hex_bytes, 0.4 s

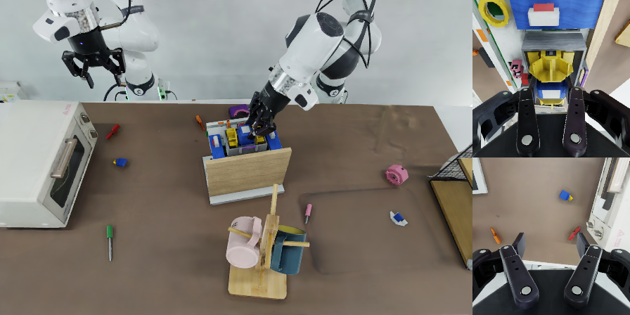R -341 540 625, 0 100 0, -99 0 -13, 68. L 53 638 551, -44 90 -9, 19 -1 -98, 40. Camera 884, 2 81 58, 100 -2 0

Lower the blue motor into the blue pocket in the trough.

8008008008008008003B97ED7FA7BA7E67E37F95FD
